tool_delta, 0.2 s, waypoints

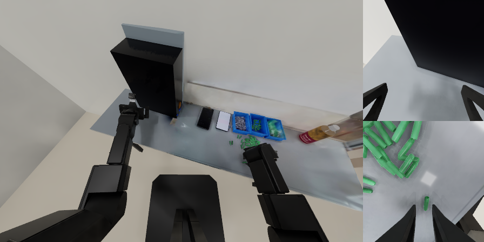R 358 629 113, 2 100 -1, 19 -1 -98, 22. L -259 509 390, -13 53 84, 98 18 4, 99. Base. Camera 655, 0 86 51, 100 0 0

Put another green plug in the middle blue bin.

R498500501500499500501 L500500500500500500499 B500500500
